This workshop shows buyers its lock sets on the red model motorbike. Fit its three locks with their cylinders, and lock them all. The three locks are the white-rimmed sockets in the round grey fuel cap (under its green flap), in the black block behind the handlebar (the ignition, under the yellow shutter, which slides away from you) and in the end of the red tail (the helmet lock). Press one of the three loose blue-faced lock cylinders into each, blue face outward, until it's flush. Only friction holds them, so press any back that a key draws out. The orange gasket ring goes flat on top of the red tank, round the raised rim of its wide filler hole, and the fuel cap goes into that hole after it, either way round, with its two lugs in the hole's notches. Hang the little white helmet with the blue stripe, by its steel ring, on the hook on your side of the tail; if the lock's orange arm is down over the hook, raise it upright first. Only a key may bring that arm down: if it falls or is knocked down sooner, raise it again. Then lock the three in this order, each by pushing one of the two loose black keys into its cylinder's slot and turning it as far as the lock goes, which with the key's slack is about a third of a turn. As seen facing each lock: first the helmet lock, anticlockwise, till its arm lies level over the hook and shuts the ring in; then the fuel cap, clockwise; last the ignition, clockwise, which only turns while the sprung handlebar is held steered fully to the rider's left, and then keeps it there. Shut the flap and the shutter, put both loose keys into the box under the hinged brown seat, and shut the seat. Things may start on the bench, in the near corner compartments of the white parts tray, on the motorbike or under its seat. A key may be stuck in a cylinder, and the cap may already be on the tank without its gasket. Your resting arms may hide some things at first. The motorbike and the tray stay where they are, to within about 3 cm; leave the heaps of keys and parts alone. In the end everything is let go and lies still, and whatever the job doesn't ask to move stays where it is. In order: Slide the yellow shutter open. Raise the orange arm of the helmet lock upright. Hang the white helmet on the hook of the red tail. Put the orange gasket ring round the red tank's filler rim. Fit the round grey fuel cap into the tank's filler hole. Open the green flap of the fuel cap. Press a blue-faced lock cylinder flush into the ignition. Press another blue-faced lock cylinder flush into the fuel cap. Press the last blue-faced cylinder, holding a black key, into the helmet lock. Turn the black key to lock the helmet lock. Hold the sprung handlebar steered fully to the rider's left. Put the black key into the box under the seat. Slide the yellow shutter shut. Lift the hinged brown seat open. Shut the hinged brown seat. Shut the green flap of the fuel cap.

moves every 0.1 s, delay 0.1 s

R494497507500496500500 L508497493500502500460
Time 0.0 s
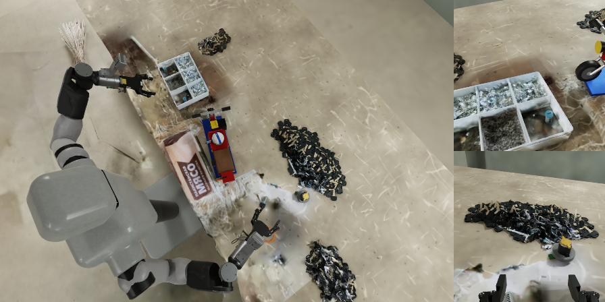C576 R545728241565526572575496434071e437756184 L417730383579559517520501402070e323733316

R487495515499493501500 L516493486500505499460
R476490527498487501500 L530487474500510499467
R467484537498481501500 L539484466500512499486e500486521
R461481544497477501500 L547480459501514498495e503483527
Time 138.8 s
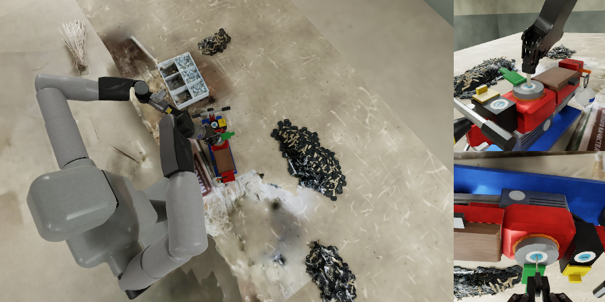C576 R491718320543588520463497593007e474638231 L464738337582524448447500415000e340684355

R501487501
R500494502
R500498501
R500498501
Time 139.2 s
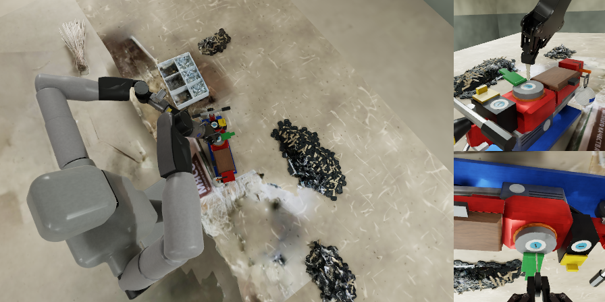C576 R491715321544588520463497593007e473636230 L464738337582524448447500415000e340684355

R500498501
R500498501
R500498501
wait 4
R499499503500493500494
R499499506500485499494
R499499508499477499494
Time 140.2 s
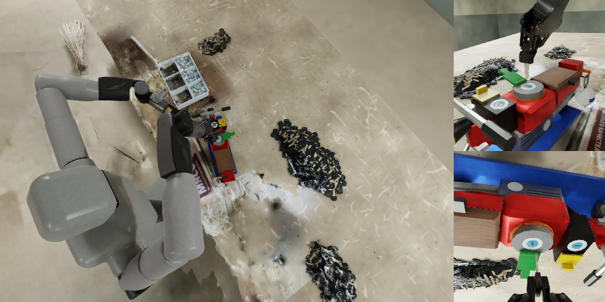C576 R491715322542588524456497590007e474636229 L464738337582524448447500415000e340684355

R498500509499471500494
R498500510500471501494
R498502509499471501494
R498502509499471501494e523520490
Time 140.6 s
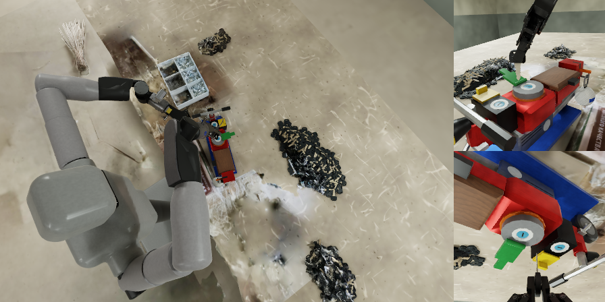C576 R489714327530587538422499563007e479638224 L464738337582524448447500415000e340684355

R499501509500473501494e525525493
R498502508500477502494
R497503506499481502494
R498502506500484501494
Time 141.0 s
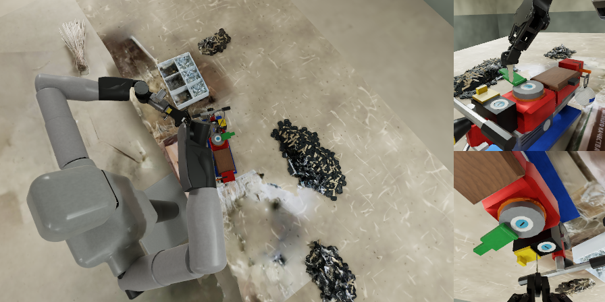C576 R489713330514588546404500528007e486645222 L464738337582524448447500415000e340684355

R498502506500486501494
R498502505500488501494
R498502505500488501494
R498502504499487502494e500504504
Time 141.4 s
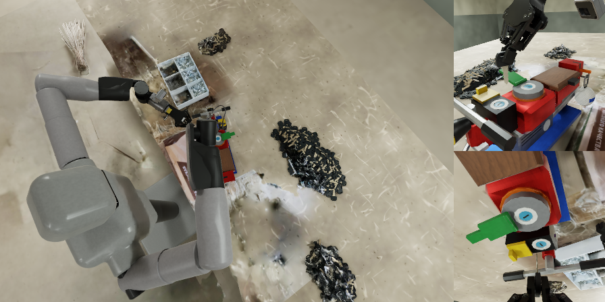C576 R488713333505588548400501507007e490651223 L464738337582524448447500415000e340684355

R498502505499487502494e497498505
R501500505500486499494
R499500506500485500494
R498502506499484501494
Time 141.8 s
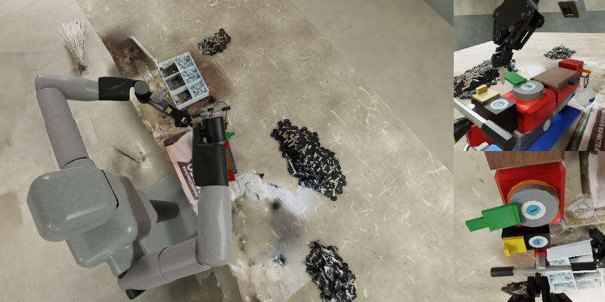C576 R487713334494588547401500486007e489652225 L464738337582524448447500415000e340684355

R499502507499483500494e486489514
R500503506500484499494e487491514
R503504505500486497494
R501512503499492499494
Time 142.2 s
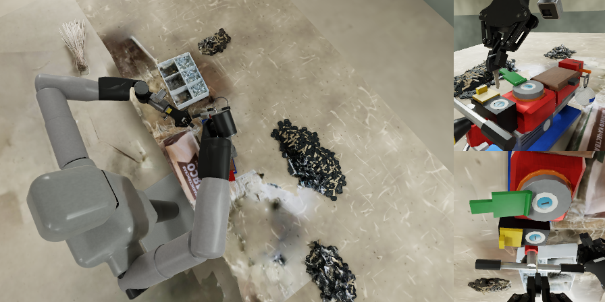C576 R486713337481588544408500460007e486651230 L464738337582524448447500415000e340684355

R500518501
R500515500
R499507499
R500503499
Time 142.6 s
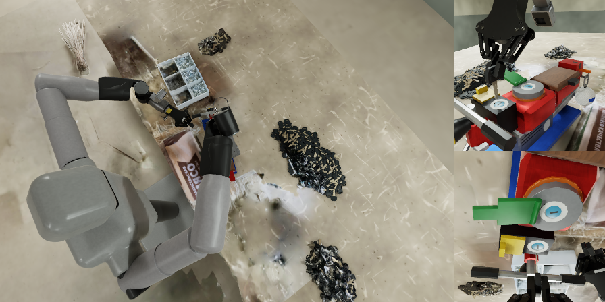C576 R487717337481588543409500458007e486652232 L464738337582524448447500415000e340684355

R500502500
R500502500
R500502500
R500502499
R500502499
R499502500
R499502500
R500502499
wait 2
R499503499501500500494
R498504498503500501494
R498504498
R499504499
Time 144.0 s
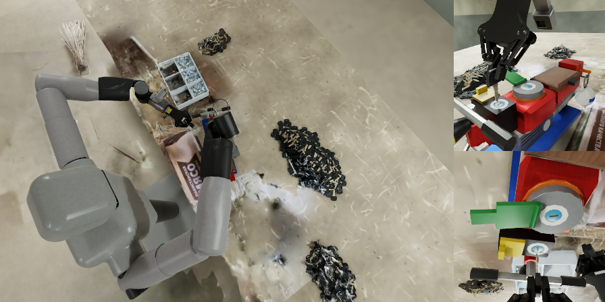C576 R486718337480587545409501458007e487652230 L464738337582524448447500415000e340684355

R499505500
R499505500
R499505500
R499505500
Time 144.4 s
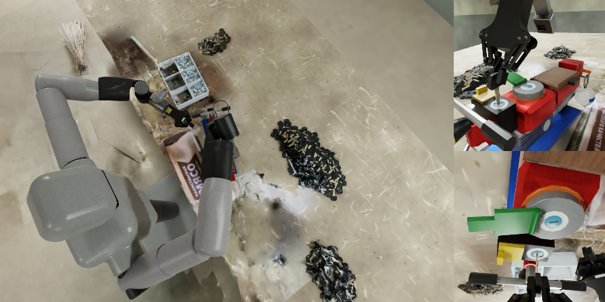C576 R486720337480587545409501458007e488653230 L464738337582524448447500415000e340684355

R499503500
hold
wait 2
R499505500
R499508500
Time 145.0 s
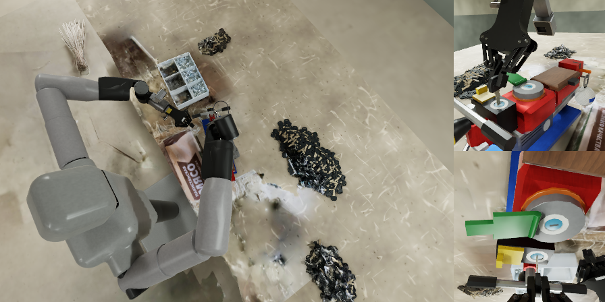C576 R486721337480587545409501458007e488654230 L464738337582524448447500415000e340684355

R499509500
R500505500
R500505500
R500506500
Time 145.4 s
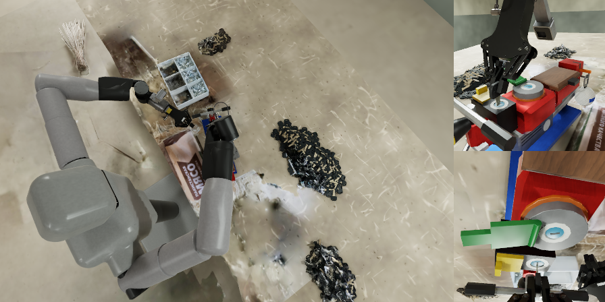C576 R486724337480587545409501458007e489655230 L464738337582524448447500415000e340684355

R499508500
R499507500
R499504500
R499502500
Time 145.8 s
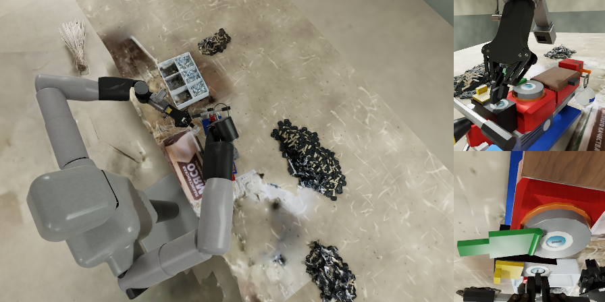C576 R486726337480587545409501458007e489656230 L464738337582524448447500415000e339684355

hold
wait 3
L497496507502501503500
L493492514504503505500
L488480523507504507500
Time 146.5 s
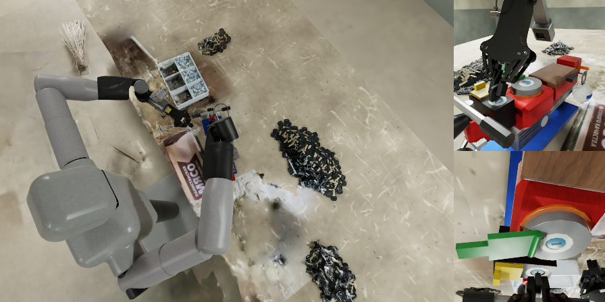C576 R486726337480587545409501458007e489656230 L462737338579529446444499417000e338684354

L483475527509505510500
L488470526509505508500
L493471522509505507500
L504476517508504507500
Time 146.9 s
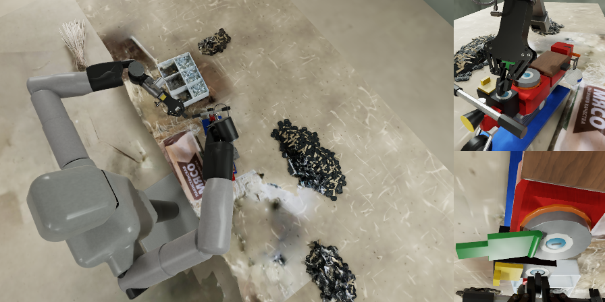C576 R486726337480587545409501458007e489656230 L456730346570545444438499421000e336683353

L513478514507504507500
L514484509505504506500
L514488507504502504500
L512498501502501502500
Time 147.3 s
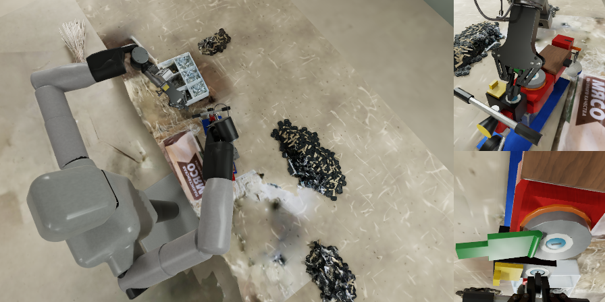C576 R486726337480587545409501458007e489656230 L459723351562556445434499425000e342679356

L512505494
L510508491e506505503
L508509489e505505502
L507505485
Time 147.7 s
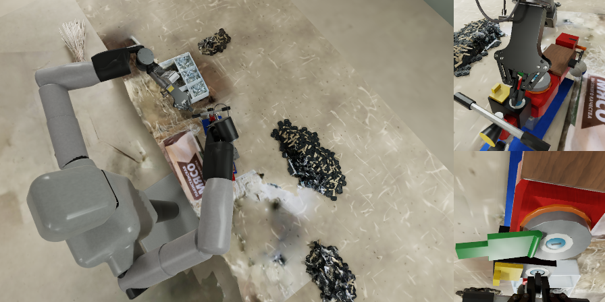C576 R486726337480587545409501458007e489656230 L464725349561557446434499425000e346678357

L505502481
L504500480
L505500480
L507500481
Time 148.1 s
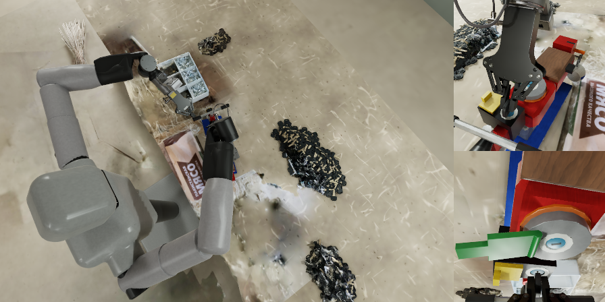C576 R486726337480587545409501458007e489656230 L466726343561557446434499425000e347679357

L508499481
L508499483
L508500485
L505500491
